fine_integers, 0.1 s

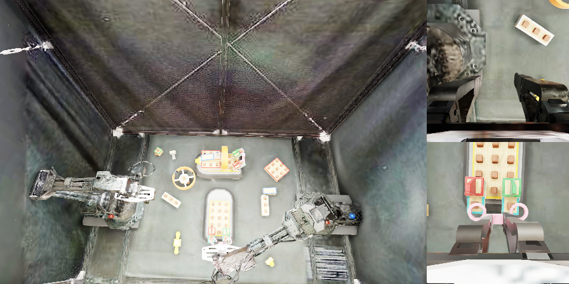R -160 -9 146, 34 2 -94, 2 -100 -1, 13. L -2 335 200, 0 0 -100, 0 -100 0, 45. Camera -219 19 1228, 44 2 -90, 3 -100 0
-15964,-918,14598,-30811,-343,-5411,1287,-166,33464,19979,31411,9,-12,4501

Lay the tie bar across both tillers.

-15686,-414,14607,-30736,79,-5136,0,-153,33479,19976,31399,6,-3,4556
